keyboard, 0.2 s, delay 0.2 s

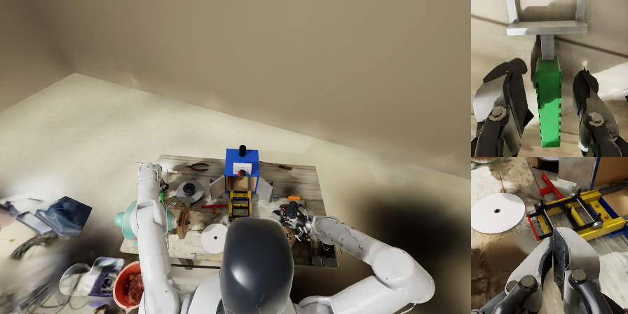R 199 905 428, -89 21 40, 41 0 91, 0. L -416 1085 649, -3 99 17, 98 -1 21, 37. Camera 1106, 2 76 65, 100 -2 0

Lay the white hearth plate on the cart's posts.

L> d13 r25 s7 i3 q1 l1 x8
